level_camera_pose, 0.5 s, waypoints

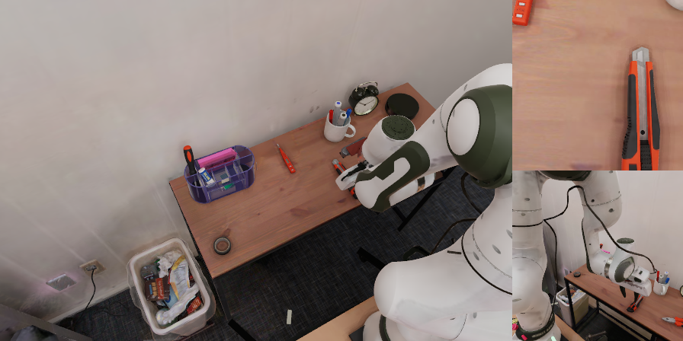R 310 950 556, -4 98 19, 88 -5 46, 54. Camera 1031, 0 85 53, 100 0 0
R578737389496598519588495546054

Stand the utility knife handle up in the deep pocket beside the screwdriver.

R582740389492598519592500539055
